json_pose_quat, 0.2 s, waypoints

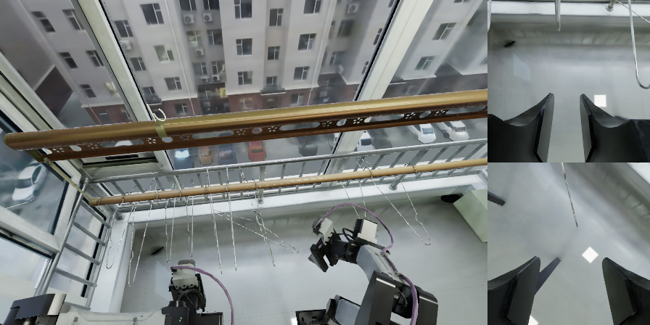R 216 -311 21, 48 56 -68, 71 -70 -6, 70. L 126 105 75, 84 3 -54, 4 -100 1, 29. Camera -41 -64 859, 63 -1 -78, -5 -100 -3
{"right": {"position": [0.216, -0.311, 0.021], "rotation": [0.182, -0.849, -0.344, -0.357], "gripper": 0.070}, "left": {"position": [0.126, 0.105, 0.075], "rotation": [0.004, -0.876, -0.022, -0.481], "gripper": 0.029}}

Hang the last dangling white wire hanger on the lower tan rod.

{"right": {"position": [0.261, -0.257, -0.035], "rotation": [0.188, -0.810, -0.457, -0.316], "gripper": 0.071}, "left": {"position": [0.129, 0.115, 0.076], "rotation": [0.012, -0.866, -0.024, -0.500], "gripper": 0.030}}
